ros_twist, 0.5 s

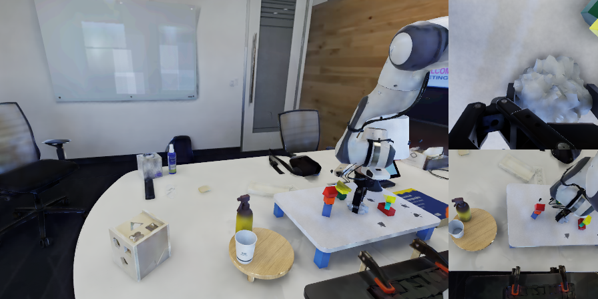R 491 -187 108, -2 2 -100, 54 -84 -3, 77. Camera -146 612 662, 90 -28 -34, -29 -96 3

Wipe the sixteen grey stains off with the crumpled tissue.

twist: {linear: {x: 0.040, y: -0.068, z: -0.004}, angular: {x: -0.03, y: -0.02, z: 0.28}}
gripper: {position: 0.037}
